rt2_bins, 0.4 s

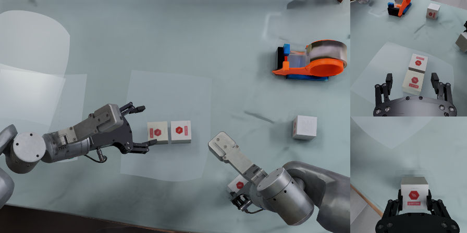R 251 -154 57, 18 15 -97, 63 -78 -1, 38. L 386 49 107, 26 -85 -46, -96 -29 0, 69. Camera 134 -2 1213, 24 -1 -97, -5 -100 0

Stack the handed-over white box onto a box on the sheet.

0 157 148 149 128 128 126 132 128 128 128 128 128 128 0
